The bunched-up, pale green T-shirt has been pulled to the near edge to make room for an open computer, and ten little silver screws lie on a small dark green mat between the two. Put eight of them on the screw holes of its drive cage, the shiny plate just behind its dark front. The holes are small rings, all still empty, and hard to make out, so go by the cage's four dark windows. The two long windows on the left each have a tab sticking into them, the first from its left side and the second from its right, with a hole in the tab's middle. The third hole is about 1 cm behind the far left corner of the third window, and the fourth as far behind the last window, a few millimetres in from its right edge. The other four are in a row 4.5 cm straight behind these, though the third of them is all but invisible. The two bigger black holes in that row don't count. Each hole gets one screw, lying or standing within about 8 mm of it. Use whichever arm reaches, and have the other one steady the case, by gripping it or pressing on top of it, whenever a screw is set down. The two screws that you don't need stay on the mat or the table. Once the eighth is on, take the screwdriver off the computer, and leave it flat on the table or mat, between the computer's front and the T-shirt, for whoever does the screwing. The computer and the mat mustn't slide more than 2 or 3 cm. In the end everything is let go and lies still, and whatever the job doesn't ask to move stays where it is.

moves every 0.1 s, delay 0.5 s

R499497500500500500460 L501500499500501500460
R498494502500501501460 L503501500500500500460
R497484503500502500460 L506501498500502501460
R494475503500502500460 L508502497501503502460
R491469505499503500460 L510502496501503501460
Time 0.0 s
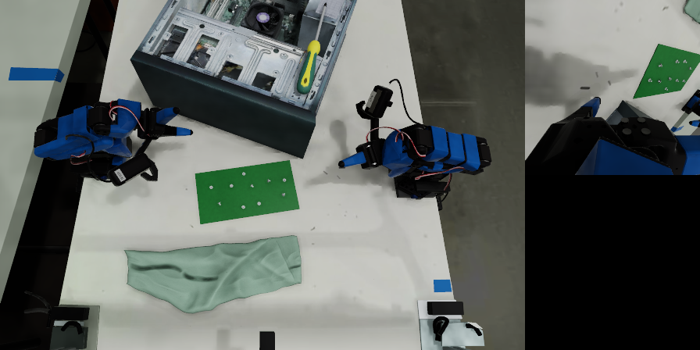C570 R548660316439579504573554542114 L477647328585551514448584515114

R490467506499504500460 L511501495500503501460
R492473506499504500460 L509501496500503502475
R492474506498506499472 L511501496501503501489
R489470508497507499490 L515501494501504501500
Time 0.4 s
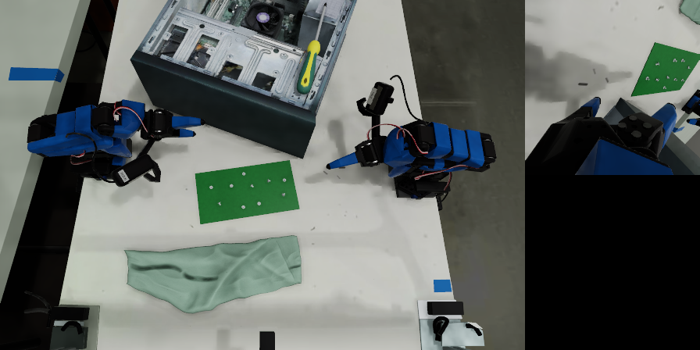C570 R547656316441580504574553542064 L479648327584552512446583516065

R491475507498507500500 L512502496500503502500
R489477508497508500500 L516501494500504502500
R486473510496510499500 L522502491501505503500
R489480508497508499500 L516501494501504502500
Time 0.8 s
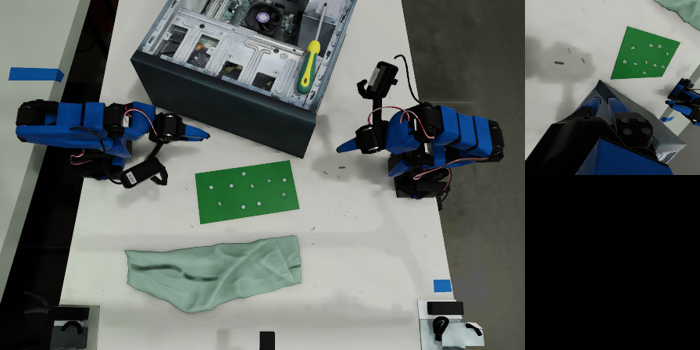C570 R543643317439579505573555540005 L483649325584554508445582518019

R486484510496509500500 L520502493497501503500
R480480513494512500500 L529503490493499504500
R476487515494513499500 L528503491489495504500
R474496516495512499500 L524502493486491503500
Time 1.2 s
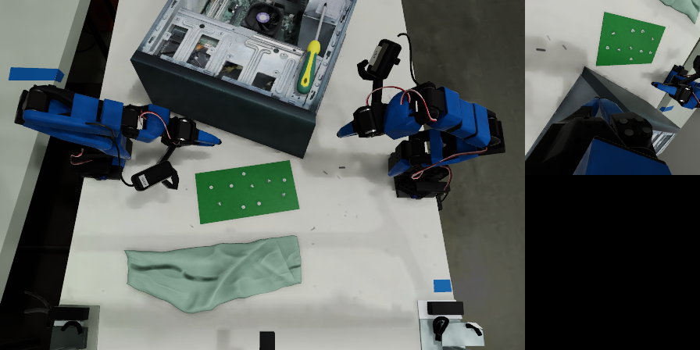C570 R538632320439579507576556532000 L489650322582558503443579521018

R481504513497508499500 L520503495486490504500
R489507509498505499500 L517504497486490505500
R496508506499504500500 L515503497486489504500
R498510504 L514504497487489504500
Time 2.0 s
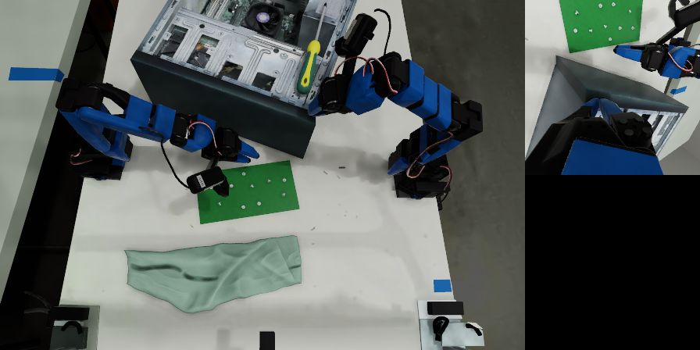C570 R524625326443582511582556511000 L507653317576565496435575488018

R502514503499502496500 L510506498487488503500
R503513503498502495500 L509506499488488504500
R503513503498502494500 L508506499488488504500
R503513503498502494500 L508506499488487504500
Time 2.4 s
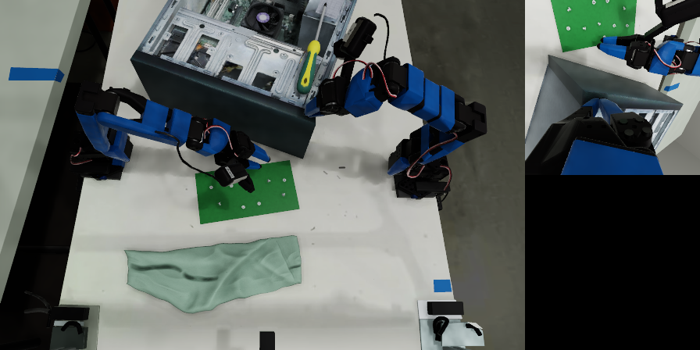C570 R523626326439578512579560512000 L513655316573568495435566462018

R503513503498503494500 L507508499488487504500
R503513503498502494500 L507507499488487503500
R502511503498502495500 L506508499489488504500
R502511503498502494500 L504507499490489503500
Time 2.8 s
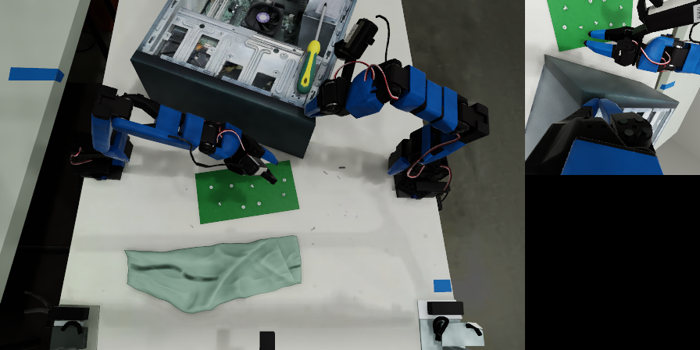C570 R523626326436576512577562512000 L517658315571571494442553438018

R502511503498502495500 L503505500493492502500
R502510502499502495500 L502505500495494502500
R502509502499501495500 L501507500495494503500
R502509502499501495500 L500507501495494503500
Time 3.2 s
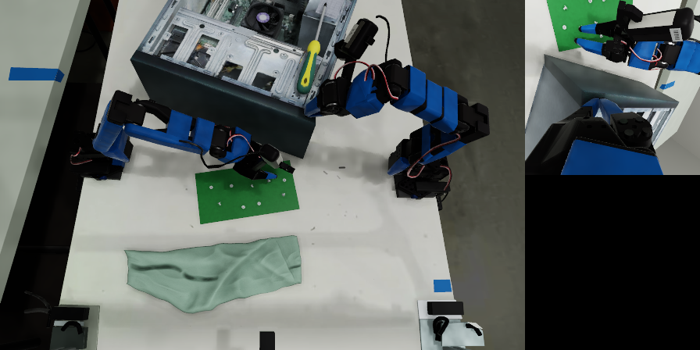C570 R523626326436576512577563512000 L520661315568573494454537419018

R502509502499501496500 L500505501496495502500
R501509502499501496500 L501504501497496501500
R502509502499501496500 L500502500
R502509503499502495500 L500501501
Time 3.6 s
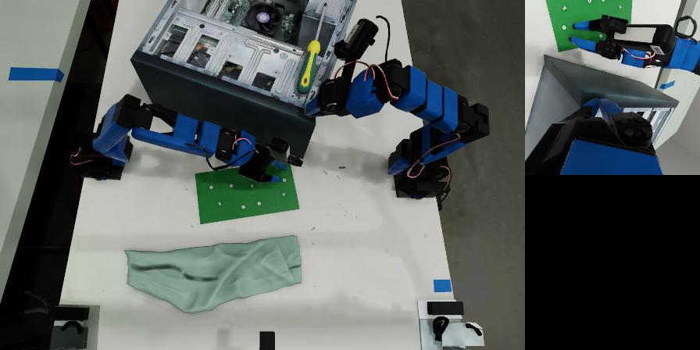C570 R523626326436576512577563511000 L521664314567574494463526411018

R502509502499501495500
R501509502499501496500
R501509502499501496500
R502509502499501495500
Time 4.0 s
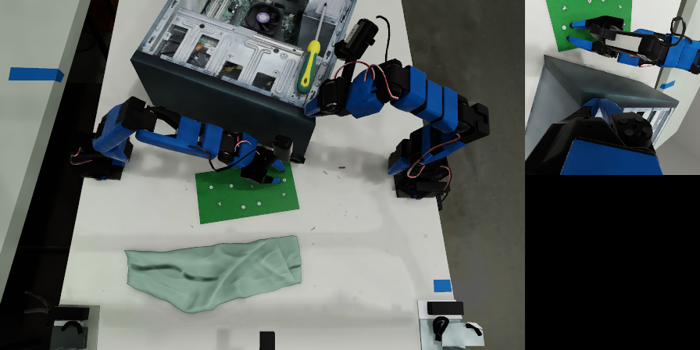C570 R523626326436576512577563511000 L521666315565576494468520407018

R502509502499501495500
R501509502499501496500
R501508502499501496500
R502509502499501495500
R502509502499501495500
R501509502499501496500
R501509502499501496500
R502509502499501495500
R502509502499501495500 L504503499
R502509502499501496500 L508507497
R501508502499501496500 L504507498
R502509502499501495500 L500504498
R502509502499501495500 L499503498500501501482
R501509502499501496500 L499503499500501501482
R501509502499501496500 L499503499500500501491
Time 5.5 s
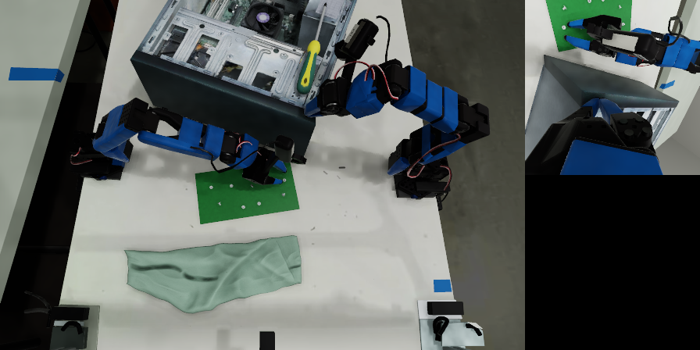C570 R523626326436576512577563511000 L522667314566575494469520407018

R502509502499501495500 L499503499
R502509502499501495500 L498503499
R502509502499501496500 L498503499
R502509502499501496500 L499497499
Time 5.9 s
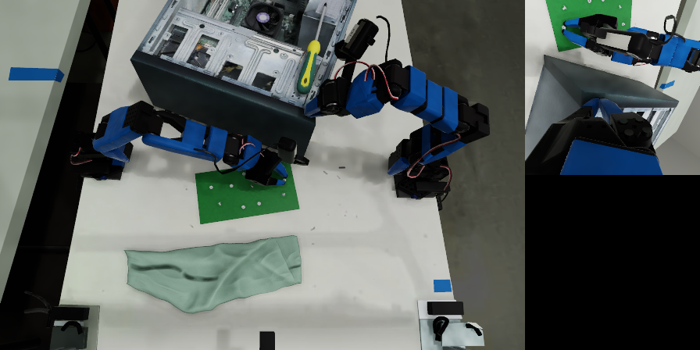C570 R523626326436576512577563511000 L523668314566575494469520407006

R502510502499501495500 L499492499500500499496
R502510502499501495500 L499480499500500496496
R502509502499501495500 L499471500499500494496
R502509502499501495500 L500457504499499489496
R502509502499501495500 L499451506498498487496
R501509502499501495500 L499446512497495484496
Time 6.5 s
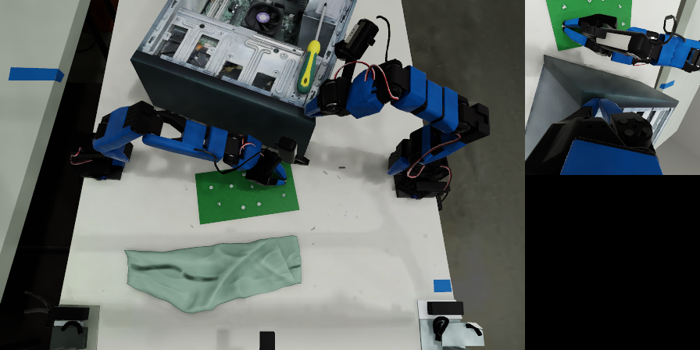C570 R523626326436576512577563511000 L523668314566575494469520407004

R501509502499501496500 L498446517497493484496
R501508502499501496500 L497449528496489488496
R502509502499501495500 L496453534496487491496
R501509502499501496500 L497465537497486494496
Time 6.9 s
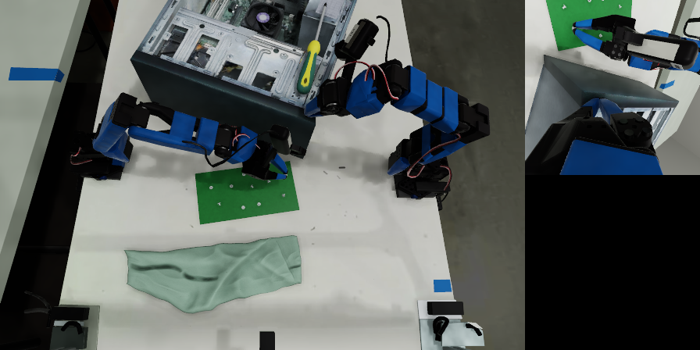C570 R523626326436576512577563511000 L523654314574567493471522407004

R501509502499501496500 L497474536497486496496
R502509502499501495500 L497481534497487498496
R502509502499501495500 L497487536497487497496
R501509502499501495500 L496495539497486498496
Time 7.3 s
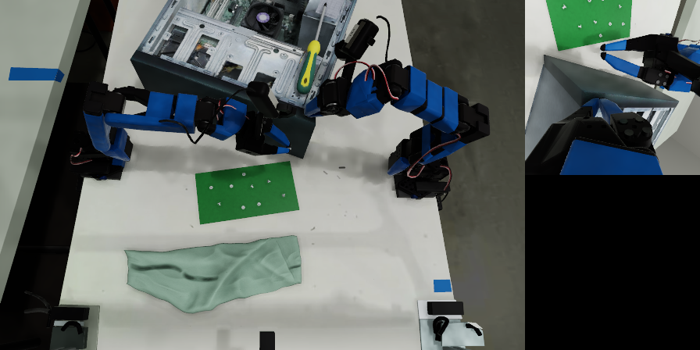C570 R523626326436576512577563511000 L522634321585553498484521404004

R501509503499501496500 L496497537497487499496
R501508502499501496500 L496500535497488498496
R502509502499501495500 L496504536497487498496
R502509502499501495500 L496505536497488498496
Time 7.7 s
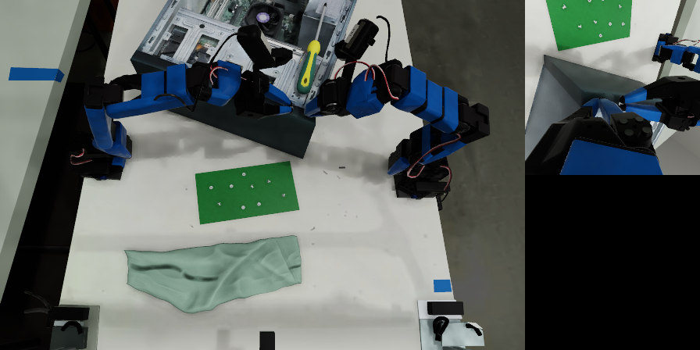C570 R523626326436576512577563511000 L521624334587549511503517402004

R501509502499501496500 L497500524499492497496
R501508502499501496500 L498499519500494497496
R502509502499501495500 L498501520500494498496
R502509502499501495500 L497502520500494498496
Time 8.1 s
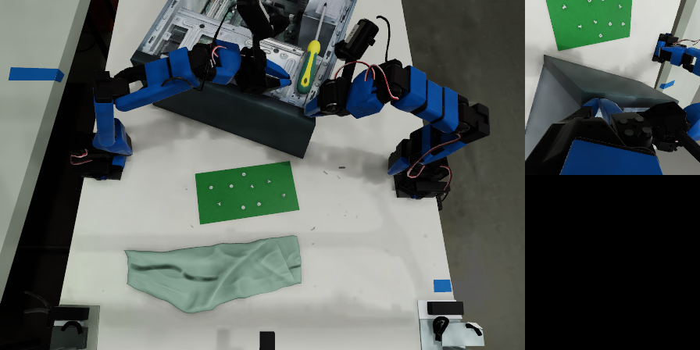C570 R523626326436576512577563511000 L519625348583550524520512403004

R501508502499501496500 L498499516500495497496
R501509502499501496500 L498499514500495498496
R501509503499501496500 L497499513501496498496
R501509502499501496500 L497497510501497498496
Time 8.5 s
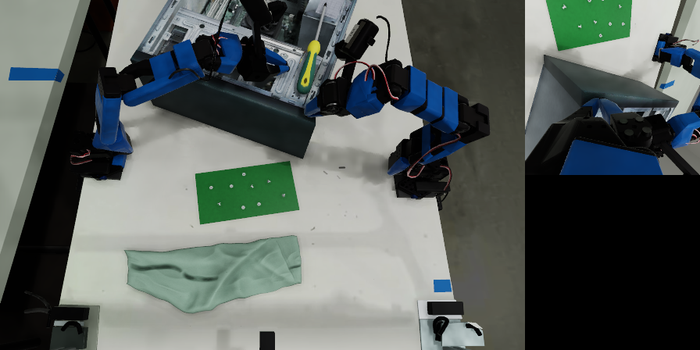C570 R523626326436576512577563511000 L518628357580551531530510405004

R502509502499501495500 L498497509501497498496
R502509502499501495500 L498499510500497499496
R502509502499501495500 L497499512500496499496
R502509502499501495500 L497497511501497498496
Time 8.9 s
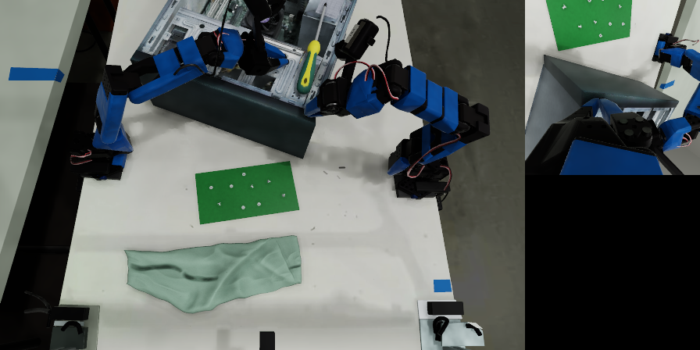C570 R523626326436576512577563511000 L518630362579550535535509407004

R501509502499501496500 L498497508501498498496
R501509503499501496500 L498497505
R502509502499501495500 L498496504
R502509502499501495500 L498496504
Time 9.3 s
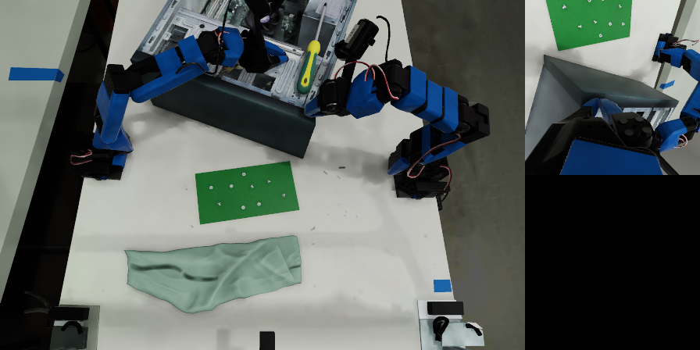C570 R523626326436576512577563511000 L518631364579550537537509408004

R501509502499501496500 L498496504
R501509502499501496500 L498496504
R502509502499501495500 L499497503
R502509502499501495500 L499498502
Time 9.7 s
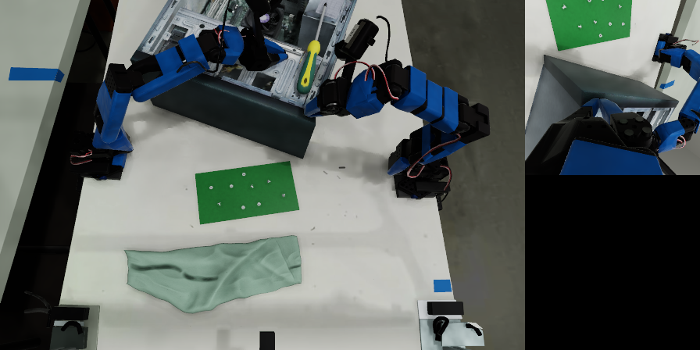C570 R523626326436576512577563511000 L518631366578550538539509408004

R501509502499501496500 L499499502
R501509502499501496500
R502509502499501495500
R502509502499501495500
R502509502499501495500
R502509503499501496500
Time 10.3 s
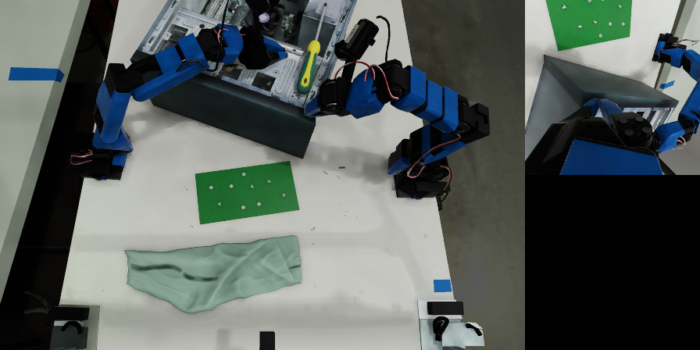C570 R523626326436576512577563511000 L518631367578550538540509409004

R501509502499501496500 L501502498
R502509502499501495500 L501504495500502500496
R502509502499501495500 L501505495
R502509502499501495500 L501504497
R501509502499501495500 L501502497500501501514
R501509502499501496500 L501502497499501501514
R501509502499501496500 L501502497500501501511
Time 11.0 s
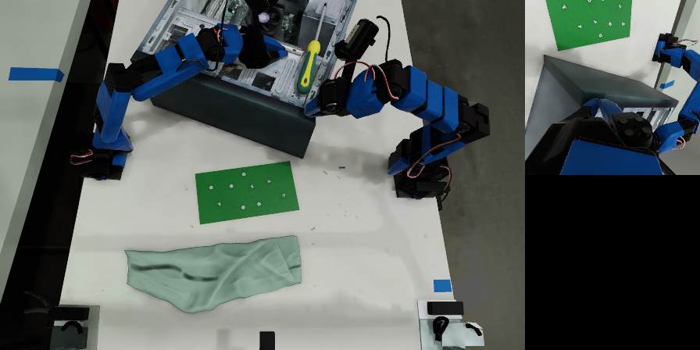C570 R523626326436576512577563511000 L518631367578548539540509409004

R502509502499501495500 L500501497
R502509502499501495500 L500501498
R501509502499501496500 L500502498
R501509502499501496500
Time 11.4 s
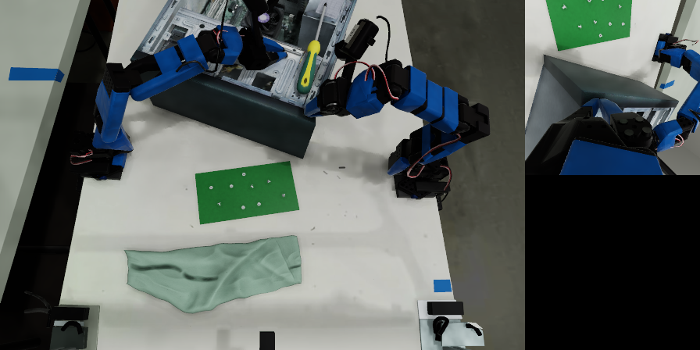C570 R523626326436576512577563511000 L517632367578548539540509409010

R502509502499501495500 L500498499
R502509502499501495500 L501494499
R502509502499501495500 L497492490500502500500
R501509502499501496500 L494492482500504499500
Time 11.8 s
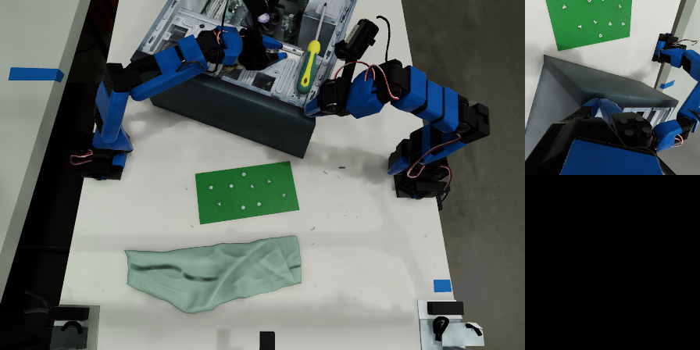C570 R523626326436576512577563511000 L517632367578549539540509409016

R501508502499501496500 L491494472501507501500
R502509502499501495500 L488491469502509501500
R501509502499501496500 L488489467502510501500
R501508503499501496500 L488491467503511501500
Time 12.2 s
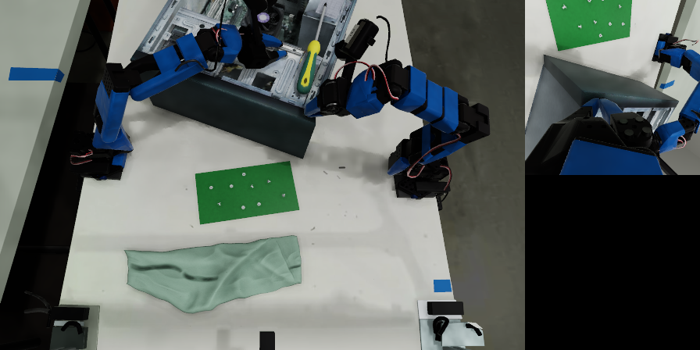C570 R523626326436576512577563511000 L517630366579548539540509409016

R502509502499501495500 L488493466504512501500
R501509502499501496500 L487495466503512502500
R501509502499501496500 L492497479502508502500
R502509502499501495500 L492504479503509502500
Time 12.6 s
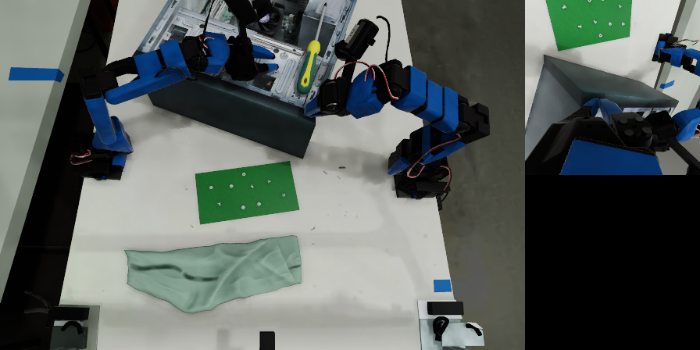C570 R523626326436576512577563511000 L513627355581549531531509405016

R502509502499501495500 L488507470504512502500
R501509502499501496500 L488506469503513501500
R502509502499501495500 L491513474503512501500
R502510502499501495500 L491521474504512502500
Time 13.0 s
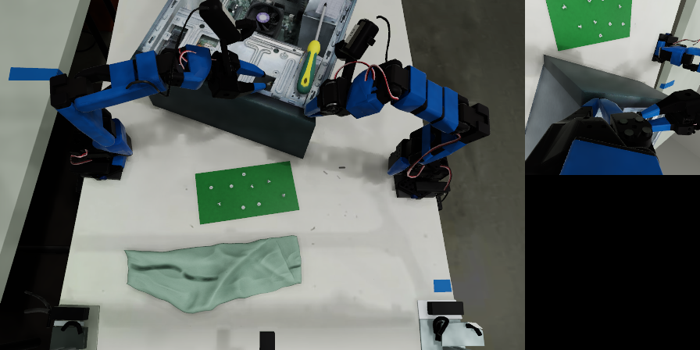C570 R523626326436576512577563511000 L509623343586547521516514402016

R501509502499501495500 L490525475503512503500
R502509502499501495500 L493528480503510506500
R501509503499501496500 L495532485503508509500
R501508502499501496500 L496533486502507510500
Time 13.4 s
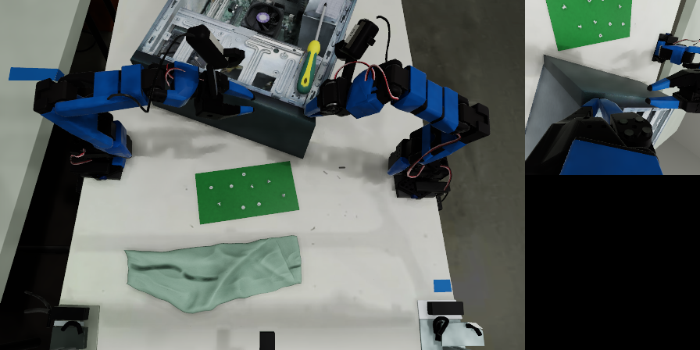C570 R523626326436576512577563511000 L504626332586549510501518402016

R502509502499501495500 L497522491502505507500
R502509502499501495500 L498522495502503508500
R501509502499501496500 L498531494502503511500
R501508503499501496500 L497534493502504512500
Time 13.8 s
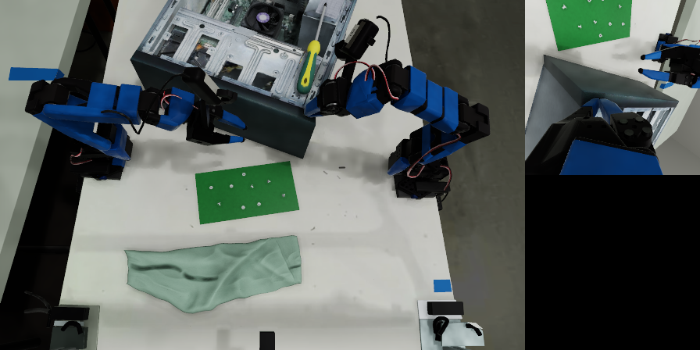C570 R523626326436576512577563511000 L501636322584554499485522404016

R502509502499501495500 L498519496502503507500
R501509502499501496500 L499516497501502505500
R501508503499501496500 L500519498501501505500
R502509502499501495500 L499518498501501505500
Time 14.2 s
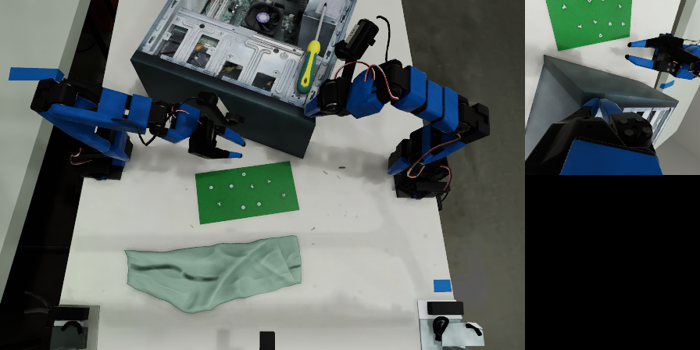C570 R523626326436576512577563511000 L500647319577564496477521405016

R501509502499501496500 L500513498501501504500
R501508502499501496500 L500511498501501503500
R502509502499501495500 L501508497500501502500
R501509502499501496500 L502503497
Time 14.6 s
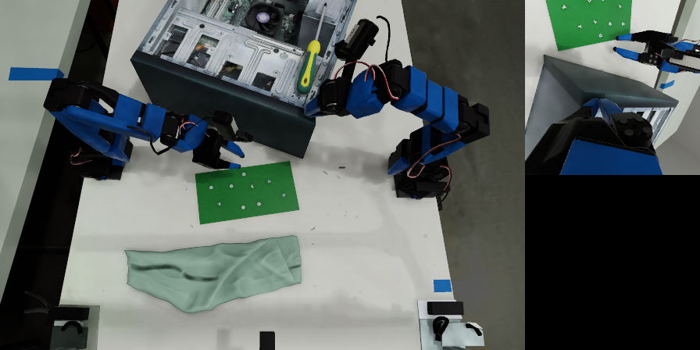C570 R523626326436576512577563511000 L500656318569573495473520406016

R501509502499501496500 L502502498
R502509502499501495500 L502505498501501500500
R502509502499501495500 L502506499
R502509502499501495500 L502506498
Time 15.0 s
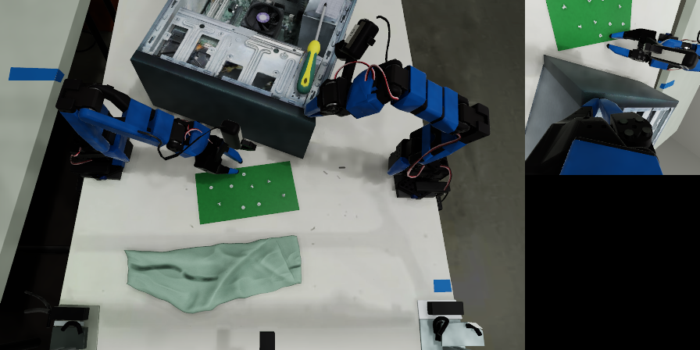C570 R523626326436576512577563511000 L498663318563578495471518406016

R501509502499501496500 L502502498
R501508502499501496500 L501500498
R502509502499501495500 L501499498
R502509502499501495500 L501499499
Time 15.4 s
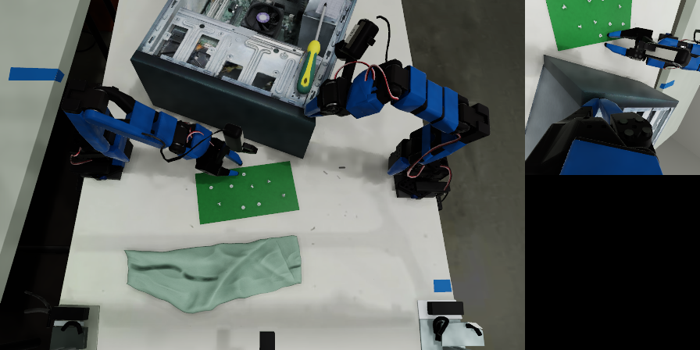C570 R523626326436576512577563511000 L498665318561579495470518406016

R501509503499501496500 L501499499
R501509502499501496500 L501499498
R502509502499501495500
R502510502499501495500
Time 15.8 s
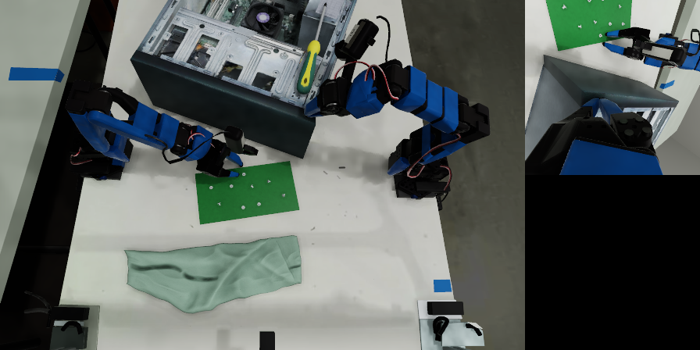C570 R523626326436576512577563511000 L499666318562579495470518406016

R502509502499501495500
R502509502499501495500
R501509502499501496500
R501509502499501496500
R502509503499501495500
